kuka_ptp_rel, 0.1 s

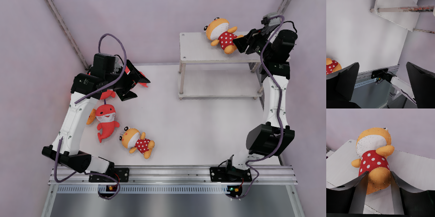R joints -15 92 101 -10 -40 6, 480 -316 432, 91 42 -2, 42 -90 -11, 41. L joints -21 82 105 -66 15 -56, 294 117 349, 56 -50 -66, 24 -67 70, 90. Camera -170 -1 958, 50 3 -86, 0 -100 -3

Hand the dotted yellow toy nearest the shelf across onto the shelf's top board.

R: PTP_REL {A1 -0.02, A2 -0.14, A3 -0.94, A4 0.60, A5 -0.01, A6 0.00}
R: GRIP(0.0)
L: GRIP(90.6)
